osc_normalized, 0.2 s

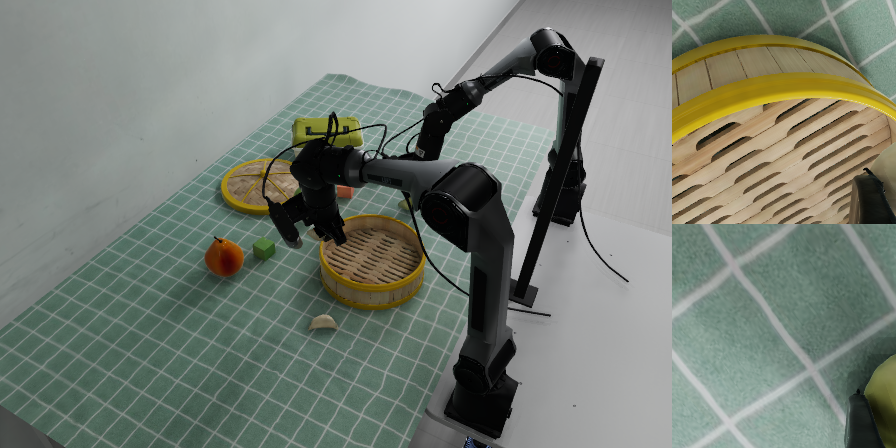R 295 -144 16, 9 12 -99, 82 -58 1, 24. L 360 169 137, 11 -33 -94, 83 -49 27, 24. Camera -41 859 840, 36 -67 -65, -88 -48 1

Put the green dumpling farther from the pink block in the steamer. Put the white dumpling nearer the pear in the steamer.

[0.000, 0.000, 0.000, 0.000, 0.000, 0.000, 0.63, -0.088, -0.089, -0.174, 0.031, 0.097, -0.059, 0.64]
